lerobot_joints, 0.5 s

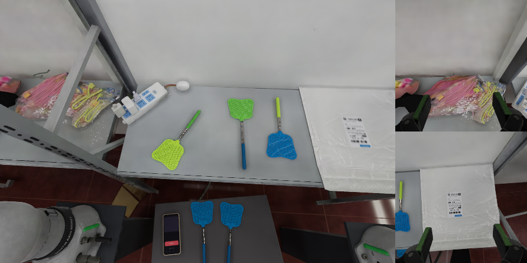R joints -4 -64 -7 -162 -3 126 -5, 342 -532 380, 47 0 -88, -1 -100 -1, 91. L joints 9 -69 40 -171 4 157 42, 342 694 388, 85 0 -53, 2 -100 2, 91. Camera 66 71 654, 42 6 -91, 7 -100 -3
{"right_j1.pos": -3.9, "right_j2.pos": -63.6, "right_j3.pos": -7.1, "right_j4.pos": -161.5, "right_j5.pos": -2.6, "right_j6.pos": 125.6, "right_j7.pos": -4.8, "right_grip.pos": 100, "left_j1.pos": 9.4, "left_j2.pos": -69.3, "left_j3.pos": 40.5, "left_j4.pos": -171.1, "left_j5.pos": 3.9, "left_j6.pos": 157.1, "left_j7.pos": 41.6, "left_grip.pos": 100}

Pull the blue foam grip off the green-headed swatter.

{"right_j1.pos": -2.1, "right_j2.pos": -57.3, "right_j3.pos": -3.9, "right_j4.pos": -161.4, "right_j5.pos": -1.4, "right_j6.pos": 126.9, "right_j7.pos": -1.6, "right_grip.pos": 56, "left_j1.pos": 13.4, "left_j2.pos": -75.0, "left_j3.pos": 39.7, "left_j4.pos": -168.8, "left_j5.pos": 4.3, "left_j6.pos": 141.2, "left_j7.pos": 43.2, "left_grip.pos": 56}
